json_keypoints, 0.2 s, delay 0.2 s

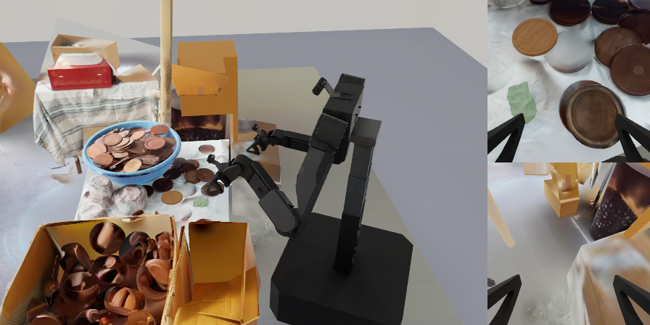R 603 -285 -116, 83 -12 -54, -4 -99 15, 99. L 545 319 58, 68 6 -73, 8 -100 0, 98. Base. Camera -148 1713 1229, 31 -77 -56, -93 -37 0
{"right": {"points": [503.1, -270.5, -50.5, 605.3, -225.6, -124.6, 600.2, -343.5, -107.0]}, "left": {"points": [462.8, 311.8, 145.9, 549.6, 260.1, 58.2, 539.7, 378.0, 58.7]}, "base": [0.0, 0.0, 0.000]}

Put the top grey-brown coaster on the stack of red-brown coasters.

{"right": {"points": [503.1, -270.5, -50.4, 605.4, -225.6, -124.5, 600.3, -343.5, -106.8]}, "left": {"points": [469.3, 280.3, 131.4, 554.7, 221.1, 46.6, 553.5, 341.1, 46.5]}, "base": [0.0, 0.0, -0.001]}
